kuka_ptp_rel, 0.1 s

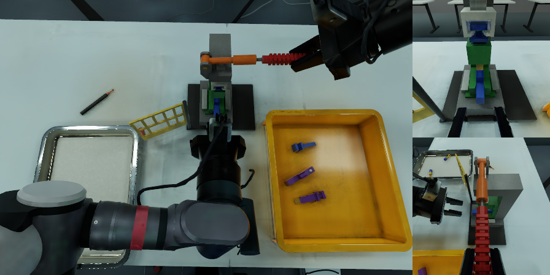R joints 74 -146 -69 -83 10 -48 -16, 402 -155 254, -1 73 -68, 100 1 -1, 16. L joints -45 14 -84 -86 -47 88 -15, 318 -14 96, 93 0 -37, 0 -100 0, 31. Camera 139 14 612, 29 0 -96, 1 -100 1

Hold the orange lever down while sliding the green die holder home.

R: PTP_REL {A1 -3.49, A2 0.41, A3 1.96, A4 -2.06, A5 2.58, A6 1.14, A7 3.89}
R: GRIP(0.0)
L: PTP_REL {A1 -0.10, A2 0.04, A3 0.06, A4 0.12, A5 -0.03, A6 -0.11, A7 -0.11}
L: GRIP(32.0)
